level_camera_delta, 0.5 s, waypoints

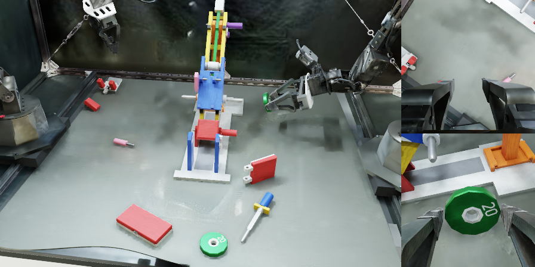R 186 504 897, -90 37 22, 27 10 96, 53. L -224 366 935, 23 96 14, 47 2 -88, 35. Camera 587, 0 56 83, 100 0 0

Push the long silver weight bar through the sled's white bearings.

R467482473519484540460 L497490493498502500501
